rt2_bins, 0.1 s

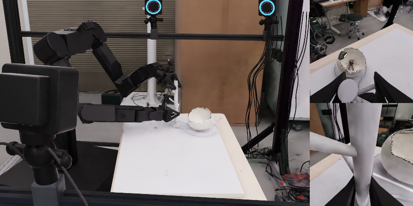R 561 95 92, 66 73 -17, 74 -67 0, 20. L 564 73 250, 86 -27 -44, -29 -96 2, 46. Camera 1081 -1664 819, -32 88 -34, 94 34 0

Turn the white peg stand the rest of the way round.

0 128 125 127 127 127 137 255 128 125 128 129 128 104 138
